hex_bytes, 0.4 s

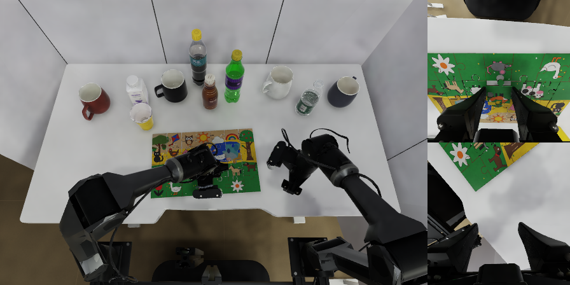R 241 766 216, 0 100 -3, 48 3 88, 80. L -26 823 248, -1 99 16, -100 0 -6, 49. Camera 850, 0 92 40, 100 0 0

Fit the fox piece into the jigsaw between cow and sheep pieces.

7FD7FE7F98008097FF3568047F682380080080091F
